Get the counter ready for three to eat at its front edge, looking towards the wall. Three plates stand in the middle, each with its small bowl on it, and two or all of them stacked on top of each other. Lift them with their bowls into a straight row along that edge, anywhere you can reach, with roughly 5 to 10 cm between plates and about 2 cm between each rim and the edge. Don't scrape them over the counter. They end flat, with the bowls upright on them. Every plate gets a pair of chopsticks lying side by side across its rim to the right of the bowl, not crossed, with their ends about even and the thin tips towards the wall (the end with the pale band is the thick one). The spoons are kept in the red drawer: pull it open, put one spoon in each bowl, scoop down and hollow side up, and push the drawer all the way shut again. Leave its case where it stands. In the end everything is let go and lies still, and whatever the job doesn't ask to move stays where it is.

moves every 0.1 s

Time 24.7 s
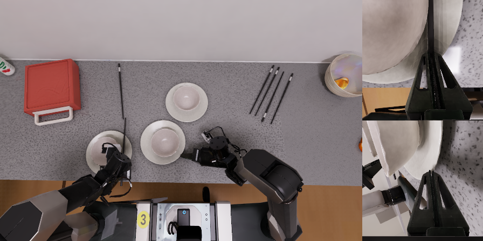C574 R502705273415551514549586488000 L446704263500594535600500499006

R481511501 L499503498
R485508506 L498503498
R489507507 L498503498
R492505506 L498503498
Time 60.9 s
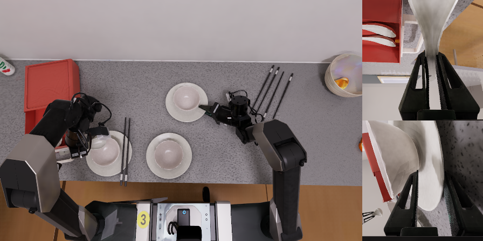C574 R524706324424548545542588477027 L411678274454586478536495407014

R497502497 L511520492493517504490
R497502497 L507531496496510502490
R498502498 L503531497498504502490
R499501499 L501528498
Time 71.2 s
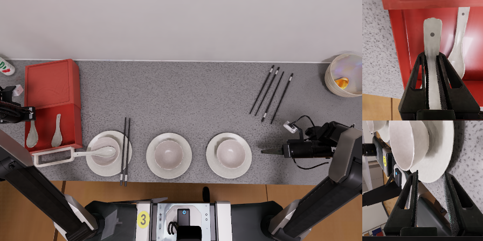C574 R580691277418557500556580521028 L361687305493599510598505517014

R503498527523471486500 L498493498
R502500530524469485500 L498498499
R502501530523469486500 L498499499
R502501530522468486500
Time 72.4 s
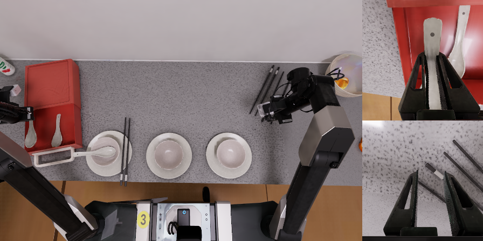C574 R587690312480598499474496596028 L361686304493599511598505517014

R501502534516467483500
R501502535515467482500
R501501535514468481500
R500501533513471482500
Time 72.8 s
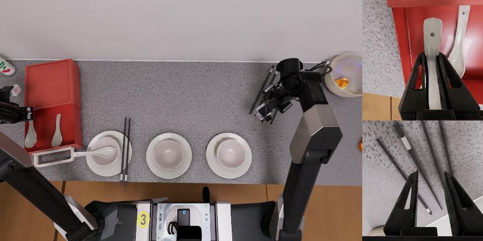C574 R589690326503599516431491572028 L361686304494599511598505517014

R500501531511473482500
R500501524508479485500
R500502518506484488500
R500502509503492494500
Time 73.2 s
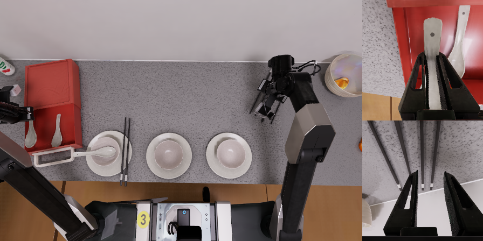C574 R589690335516594529413499550028 L361686304494599511598505517014

R500502502
hold
hold
hold
hold
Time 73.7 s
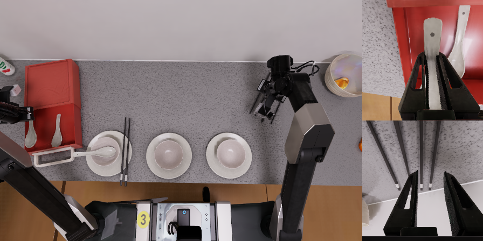C574 R589690335516594529413500549028 L361686304494599511598505517014

R501506501500500500523 L505494499
R501511502500500500523 L511489498
R503522504500500500514 L526483497499499501490
R504530506 L539479496499499502490
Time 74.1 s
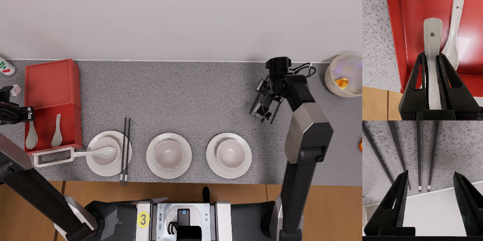C574 R589694337516593532413498549051 L366682303493599509598505520014

R505536505 L556486495498499504490
R505537504 L564492494498497505490
R505530501 L571497492498497505490
R504523499 L571498492499497506490
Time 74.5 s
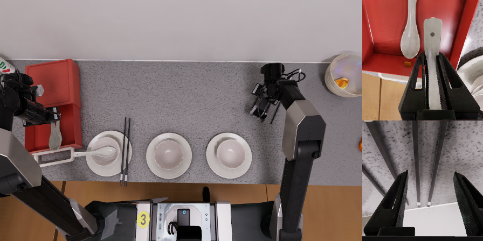C574 R590706338516594531413499549051 L389679300486599506595512528014

R503516499 L571498491501497507490
R503513500 L571498491503498507490
R503509500 L571498491504499506490
R503506499 L570499492506499506490
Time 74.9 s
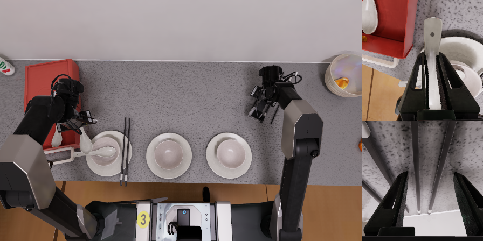C574 R590710338516594531413499549051 L415679297476597509591519537014

R502502499 L570499492508499506490
R502501499 L570499491509499505490
R502501500 L571498491510500504490
R502500500 L570498491511500503490
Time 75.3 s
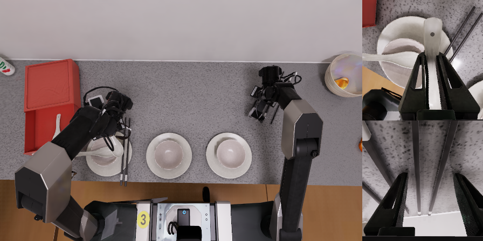C574 R590710338516594530413499549051 L441678294469593521587519546014

R502500500 L571500491512501502490
L571500492513501501490
L569500491513501499490
L567500492513501497490
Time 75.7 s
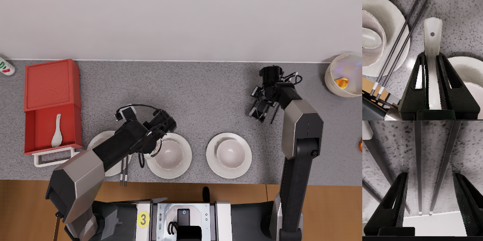C574 R591710338516594530413499549051 L466677291469588537585509551014

L556504493512502497490
L547507493510502497490
L529520496506501498490
L516531498503501499490
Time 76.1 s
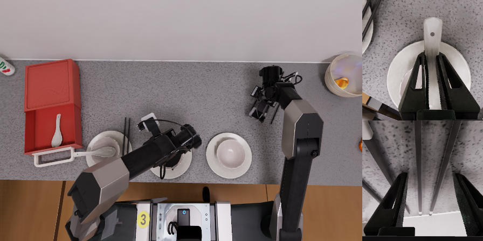C574 R591710338516594530413499549051 L482681289473584547586499551014

L504533498
L500528498
L499520499
L499515499
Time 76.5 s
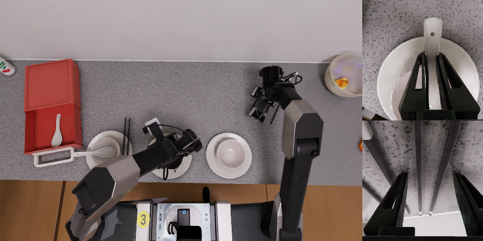C574 R591710338516594530413499549051 L483691288473584547586499550014

L499509500
L499504500
hold
hold
hold
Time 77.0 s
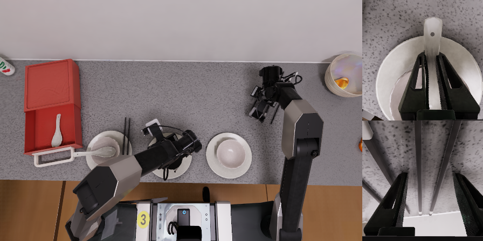C574 R591710338516594530413499549051 L483692288473584547586500550014

R500501500500499500460 L500501501501500500517
R500502500500499500460 L500501501500500500517
R500502500500500500462 L500500500500500500514
R500502499499500500482
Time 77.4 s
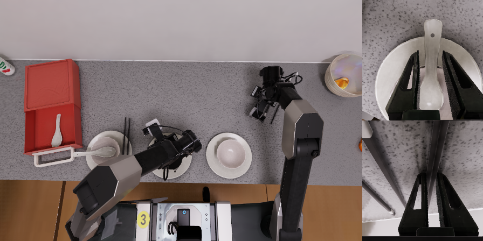C574 R591710338516594531412499548010 L482692288473584547586499551029

R499502499499500500490
R499502499499500500491
R499495499499500500491 L502493496
R500487499 L505487492
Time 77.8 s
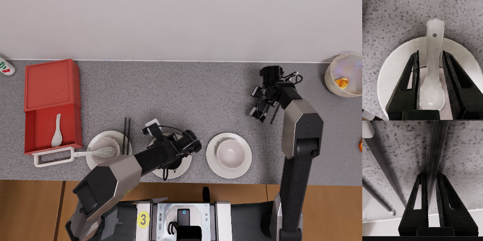C574 R591710338516594529412500548010 L482692288472584547586500551029

R498475496 L507473490
R496466495 L509461489
R494465495 L500463494499501499500
R494466497504500499491 L491471498496501500500
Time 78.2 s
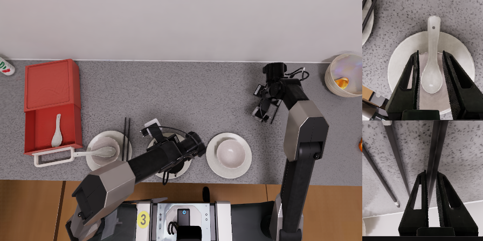C574 R590701335516595527413501549010 L483680284472584545587502550029

R495478498503499499491 L470486503491501501500
R496487500 L454497509487500502500
R498493501 L437501513485499501500
R498496501 L431503514484500499500
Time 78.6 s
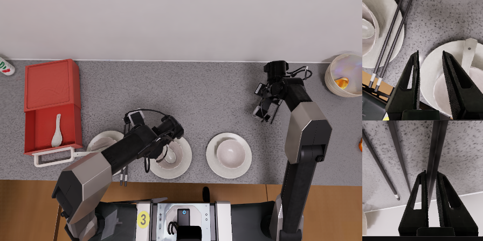C574 R590698335516594529413500549010 L465679287471591529589514544029

R498497501 L427503514485500497500
R498497501 L427503514486500495500
R499497500 L428503514489500493500
R499497500 L428503514491500492500
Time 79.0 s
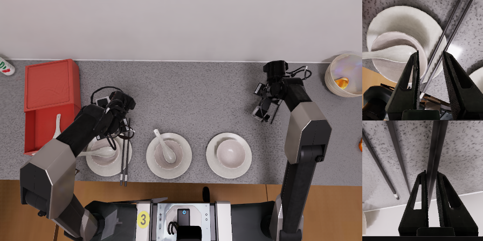C574 R589697335517594529413500548010 L439681293478597512592516536029

R500498500 L427503513494501491500
L427503514496502490500
L427503514498502490500
L427504515500502491500
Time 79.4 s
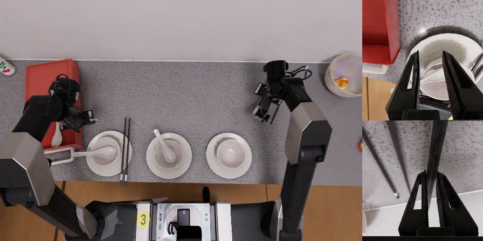C574 R589697335517594530412500548010 L412682299492599508596505527029

L427506514502502491500
L428506514504502492500
L433505512506502494500
L439505511507502495500
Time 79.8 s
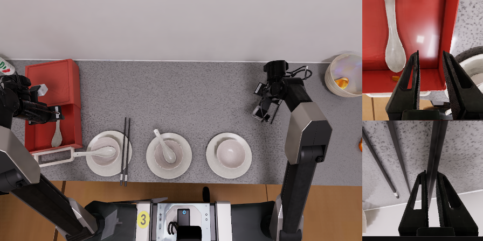C574 R589697335517594530412500548010 L386684305503599514598494520029

L453503509506502496500
L462503507505501498500
L480502504503500499500
L493501502
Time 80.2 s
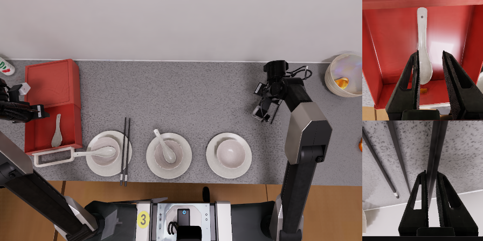C574 R589697335517594530412500548010 L374685307506598519598490518029

hold
hold
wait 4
R498494495500506500491 L501505500
R496488491500511500491 L500511500500501500500
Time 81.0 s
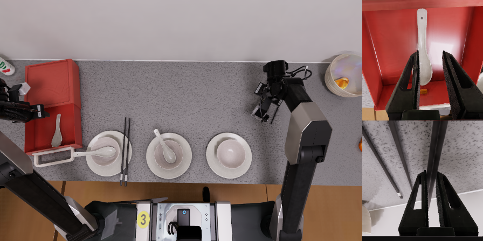C574 R589696334519594528416501554010 L374686307506598520598490518029

R491481482500520501491 L500522500
R488476478502527501491 L500530501500502499500
R485478474502535501491 L501536499
R484483472502542501491 L501539498
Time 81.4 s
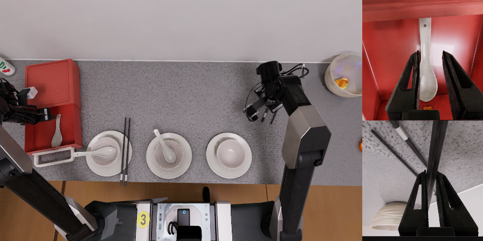C574 R586689324528594519450498586010 L374697308507598521598490516029

R483489471502545501491 L501533497
R483494471501545501491 L501525498
R483500470500545502491 L501518500
R484502471501545503491 L501515500
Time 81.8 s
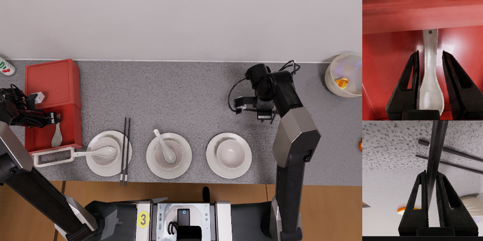C574 R581685313533594501516493598010 L373706308507598520598489516029

R484504470502545505491 L501509499
R485503469502545505491 L500504499
R486503467500546505491
R486501466499547505491
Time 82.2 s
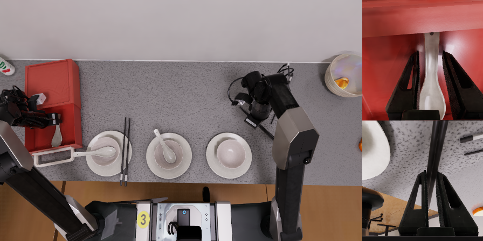C574 R574688301521596485575494565010 L373707307508598519598489516029

R487502466495546503491
R487503468492545502491
R490508473492537502491
R493512477493530501491
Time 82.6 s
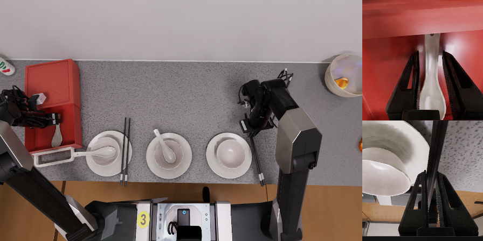C574 R568691290505595469599499513010 L373707308508598520598489516029

R497523485496519500491
R499532491498510501491
R500530495498505501491
R501523496498502500491
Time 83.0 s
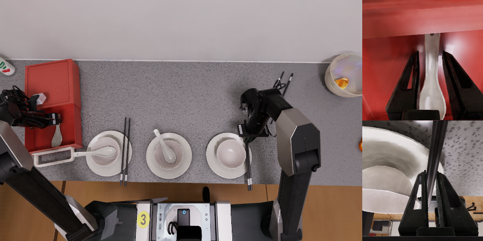C574 R567700287500594467600500500010 L373707308508598520598489516029

R501517498
R500514498
R500509498
R500504498
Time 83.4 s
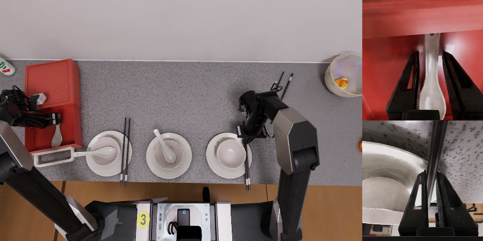C574 R567704287500594467600500500010 L373707308508598520598489516029

R500502499
hold
hold
R500501499499501500514 L500500500500500500470
R500501499499501500510 L500500500500500500470
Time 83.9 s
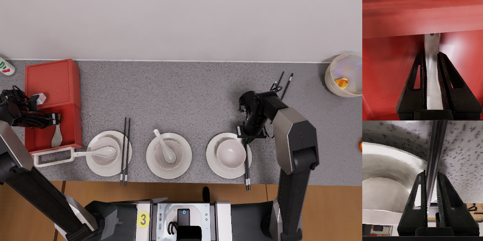C574 R567705287500594467600500500016 L373707308508598520598489516016

R500500500499501500507 L500500500500500500484
L500500500500500500487
L500500500500500500487
L500500500500500500487
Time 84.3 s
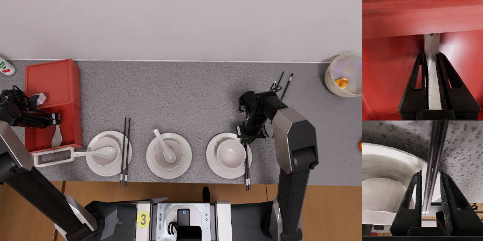C574 R567705287500594466600500499020 L373707308508598520598489516014

R501493500 L500494499
R501487500 L501488499
R500474501 L501476498
R500464501 L500464500
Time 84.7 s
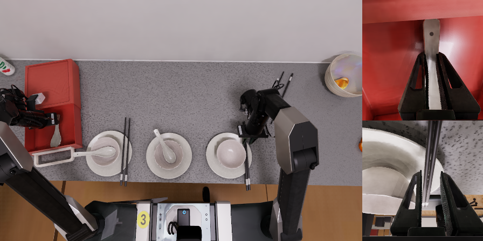C574 R568699286500593463600499499020 L374703306509598518598488517014

R504461508505502500500 L498456501
R508465514507504500500 L499454501
R520479528513509498500 L499463501
R529493539517514496500 L498471501
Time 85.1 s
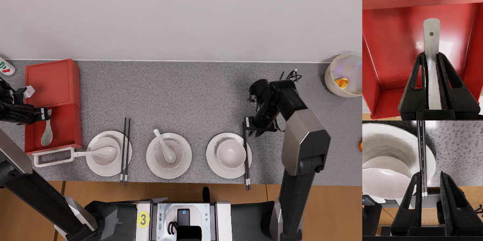C574 R572689293499597475600499491020 L375688307508598519598489516014

R540500549521518495500 L498485500
R545502555523520495500 L498493500
R545502553522520495500 L499498499
R542502548520519495500
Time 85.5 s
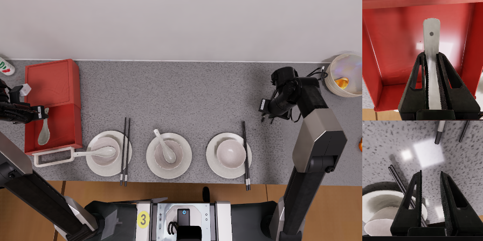C574 R587689313503600504594499465020 L374686307507598519598489516014

R532503535515514496500
R523503525510510497500
R512502512505505498500
R505502505
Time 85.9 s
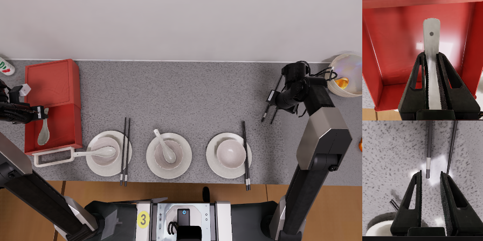C574 R594690321507599516589501454020 L374686307508598519598489516014

R502500501
hold
hold
R502506502500500500507 L506494500
R503511504500500500507 L512489500
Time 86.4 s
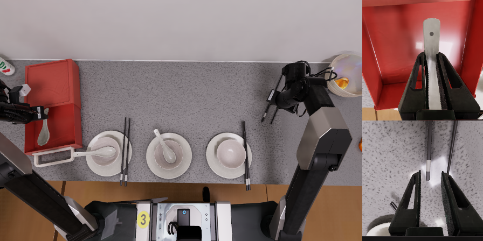C574 R595691322507598517589501454024 L375685306508598519598489517014

R505523507499501500505 L529484499501502501490
R507532510 L543480498502504503490
R507537510 L561485496503508504490
R507538509 L569492496505510504490
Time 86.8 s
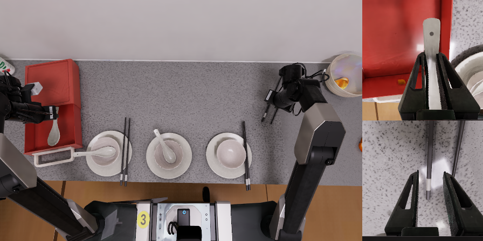C574 R597700326508598517589501454026 L391679305506597522599492511014

R505531505 L574498493505511503490
R503524501 L574499492505511503490
R501518499 L574498493506511503490
R500515499 L574498493507511502490
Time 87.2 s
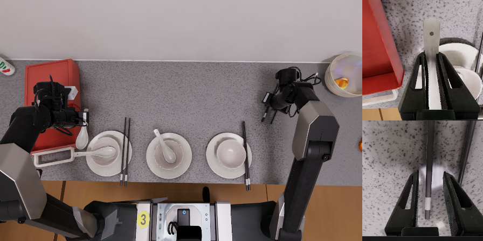C574 R598709327508598516588500453026 L418679303505596529600495499014

R500509500 L574498493507511501490
R500505499 L574499493507511500490
L575499493507511500490
L574499492507511500490
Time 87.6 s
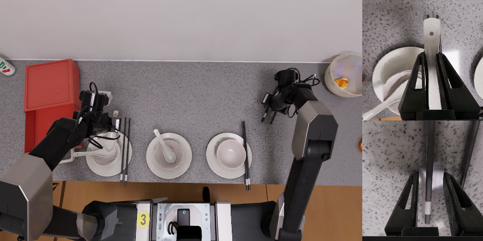C574 R598710327508598515588500453026 L445678301508593537599496486014

L575498492508512498490
L575499493508511497490
L574500492507510497490
L574502492506510497490
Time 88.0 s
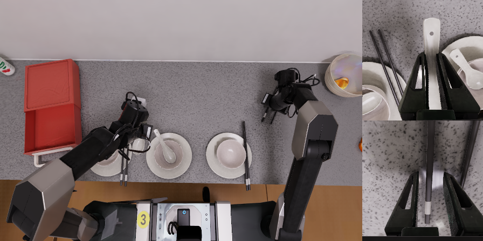C574 R598710327508598515588500453026 L473678298517588544596495474014

L575500493507510496490
L575499493508510495490
L575499493507510494490
L575499492506510493490
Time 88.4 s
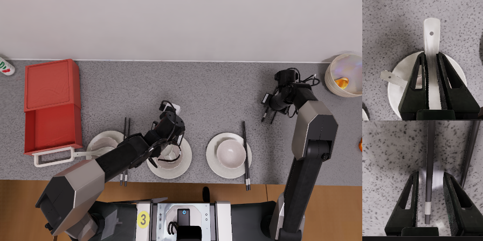C574 R598710327508598516589500453026 L500677296529582549592491461014

L575499493506509492490
L575500492506509492490
L575500492505509491490
L575500491504509491490
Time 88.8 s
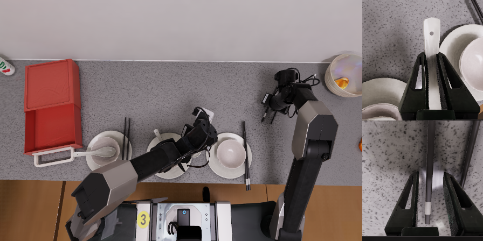C574 R598710327508598516589500453026 L528676293543575551585485450014

L572499492504508490490
L570499491503508490490
L562503492502507492490
L554505492501506493490
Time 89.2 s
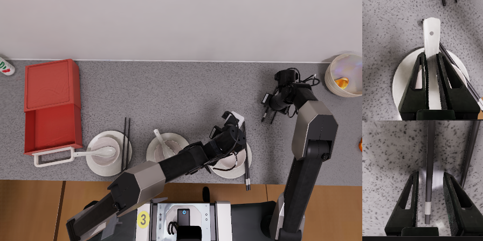C574 R598710327508598516589500453026 L552676291556567549578477441014

L535520494499504498490
L519531496497502501490
L507534497497501503490
L503530498498500503490
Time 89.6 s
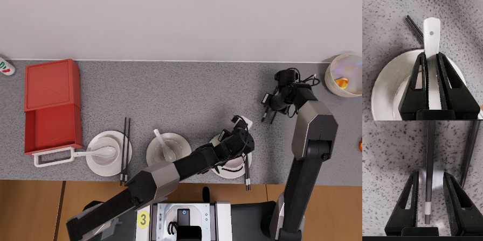C574 R598710327508598516589500453026 L559686290557569545576477439014

L502522498
L502516499
L501509499
L500504498
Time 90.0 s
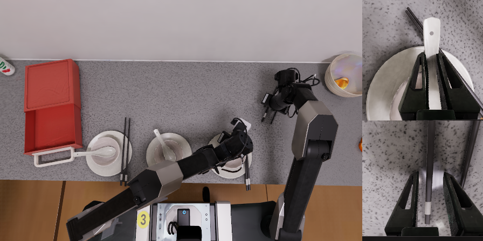C574 R598710327508598516589500453026 L559691290556569545576477439014

hold
hold
hold
L501499499
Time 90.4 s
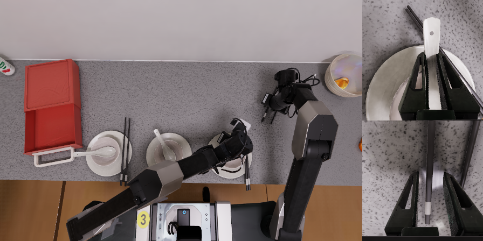C574 R598710327508598516589500453026 L559692289556570544576477439014

hold
hold
hold
hold
R500500500500500500473 L500499500500500500517
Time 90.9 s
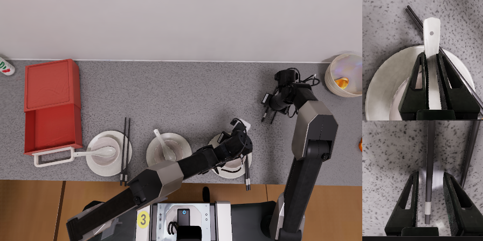C574 R599710327508598516589500453020 L559692289556570544576477439015

R500500500500500500473 L500499500500500500517
R499500499500500500486 L500500500500500500514
R498500500500499500495
R499500500500499500495
